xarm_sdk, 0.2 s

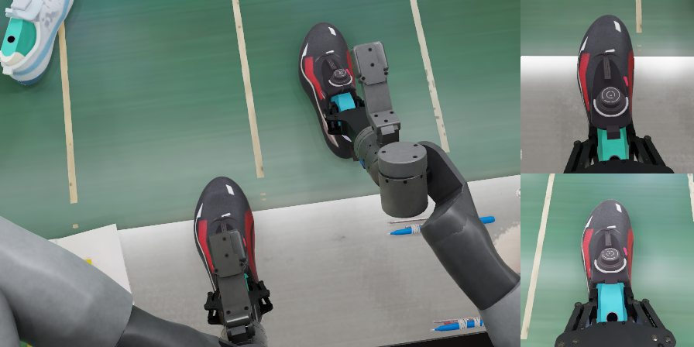R 530 -149 69, 67 7 -74, 10 -99 -1, 31. L 271 55 85, 51 3 -86, 8 -100 1, 35. Camera 183 31 1032, 26 -3 -97, -13 -99 0
right.set_servo_cartesian([529.5, -148.9, 69.0, -179.5, -42.6, 5.5])
right.set_gripper_position(369)
left.set_servo_cartesian([270.9, 54.5, 84.6, 179.2, -31.0, 4.9])
left.set_gripper_position(414)

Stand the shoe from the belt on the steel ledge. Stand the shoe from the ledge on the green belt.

right.set_servo_cartesian([527.0, -151.7, 63.9, -180.7, -41.9, 6.6])
right.set_gripper_position(0)
left.set_servo_cartesian([268.0, 55.5, 80.8, 179.7, -30.8, 4.1])
left.set_gripper_position(0)
